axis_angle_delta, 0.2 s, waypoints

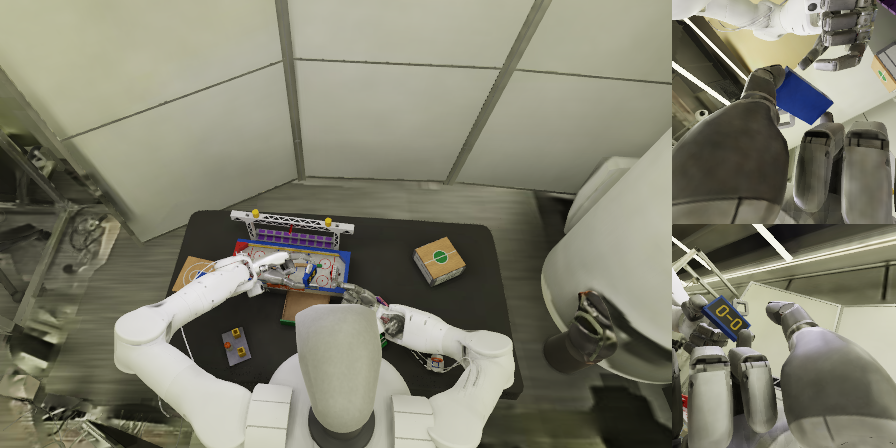R 400 12 219, -5 59 81, -24 -79 56, 28, tips -49 -72 197, -46 -108 197, -28 -73 99, -8 -77 94, 10 -84 84. L 418 120 228, -36 -89 -28, 93 -34 -12, 60, tips -57 59 197, -56 131 196, -28 77 99, -7 79 94, 11 85 83. Camera -85 15 1320, 54 2 -84, 7 -100 2

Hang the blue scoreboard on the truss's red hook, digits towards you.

right position: -0.8 2.8 -0.1; rotation: 0.54 0.75 -0.38 18.0; gripper: 2.7; index: 0.0 0.0 0.0
left position: 0.3 -3.6 0.4; rotation: -0.81 0.55 0.19 12.9; gripper: 1.7
